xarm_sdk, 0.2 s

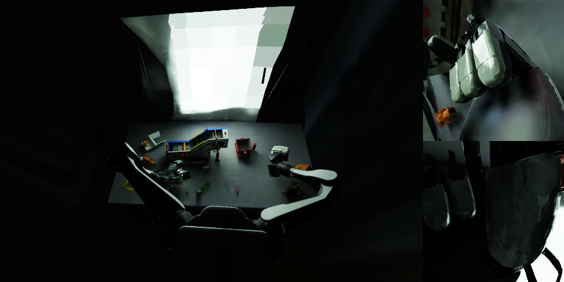R 431 -309 57, 11 14 -98, -86 51 -2, 28, tips 30 98 74, 32 44 78, 27 73 8, 43 70 -3, 56 69 -17. L 358 239 95, 100 4 -1, 0 -22 -98, 2, tips 28 -83 75, 28 -54 77, 22 -72 16, 38 -71 6, 54 -70 -5. Camera -198 31 1221, 54 4 -84, 9 -100 2
right.set_servo_cartesian([431.0, -309.0, 56.6, -178.9, 10.3, -120.4])
right.set_gripper_position(250)
right.move_thumb(29.9, 97.8, 73.6)
right.move_index(32.3, 44.3, 78.0)
right.move_middle(26.7, 73.3, 8.0)
right.move_ring(42.9, 70.4, -3.3)
right.move_little(56.1, 69.2, -17.3)
left.set_servo_cartesian([358.4, 239.5, 95.0, -90.4, -12.8, -87.7])
left.set_gripper_position(16)
left.move_thumb(28.0, -82.8, 75.3)
left.move_index(28.2, -53.7, 76.7)
left.move_middle(21.6, -72.1, 16.5)
left.move_ring(37.5, -71.4, 6.0)
left.move_little(54.3, -69.7, -5.3)

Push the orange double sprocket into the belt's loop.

right.set_servo_cartesian([431.2, -308.9, 56.8, -178.8, 10.3, -120.3])
right.set_gripper_position(284)
right.move_thumb(29.9, 97.5, 73.5)
right.move_index(32.4, 45.1, 77.7)
left.set_servo_cartesian([352.5, 245.5, 96.9, -89.0, -6.1, -94.2])
left.set_gripper_position(46)
left.move_index(28.3, -54.6, 76.3)
